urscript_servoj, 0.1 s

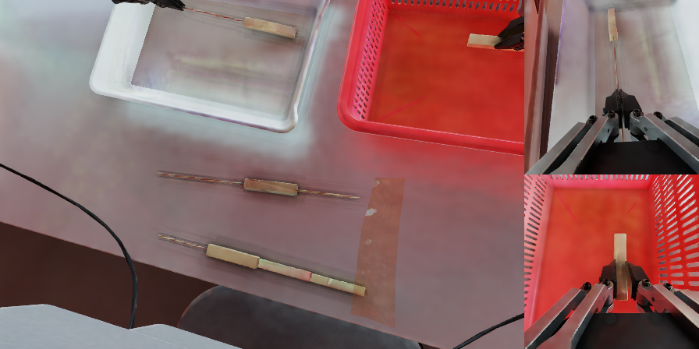R joints -9 52 -24 46 5 8 -80, 557 -243 54, -1 53 -85, 100 5 1, 15. L joints 11 -49 23 -45 -9 -12 80, 546 280 57, 0 -57 -82, -100 2 -1, 2. Camera 184 -164 845, 13 27 -95, 24 -94 -24
servoj([-0.1650, 0.9053, -0.4189, 0.7989, 0.0839, 0.1425, -1.3906]) # right
rq_move(216) # right
servoj([0.1875, -0.8583, 0.4052, -0.7822, -0.1589, -0.2074, 1.4041]) # left
rq_move(251) # left

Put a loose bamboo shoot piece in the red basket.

servoj([-0.1708, 0.9545, -0.4323, 0.6886, 0.0680, 0.2044, -1.3623]) # right
rq_move(254) # right
servoj([0.1742, -0.8682, 0.4284, -0.7656, -0.1515, -0.2089, 1.4069]) # left
rq_move(255) # left
